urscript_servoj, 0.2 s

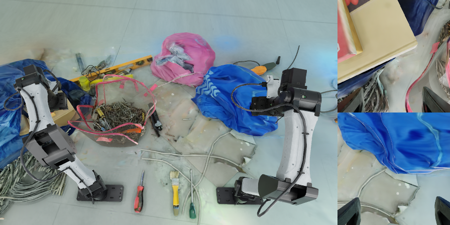R joints -12 77 100 -86 -6 -10, 270 -349 310, 47 1 -88, 0 -100 -2, 76. L joints 30 100 102 -77 -1 16, 318 501 207, 20 14 -97, 26 -96 -9, 57. Camera -151 0 956, 52 1 -85, 2 -100 0
servoj([-0.2054, 1.3445, 1.7476, -1.5004, -0.1047, -0.1738]) # right
rq_move(57) # right
servoj([0.5263, 1.7521, 1.7766, -1.3445, -0.0254, 0.2761]) # left
rq_move(107) # left

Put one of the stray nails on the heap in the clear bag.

rq_move(55) # right
servoj([0.3162, 1.6232, 1.7080, -1.4384, -0.1032, 0.5464]) # left
rq_move(123) # left
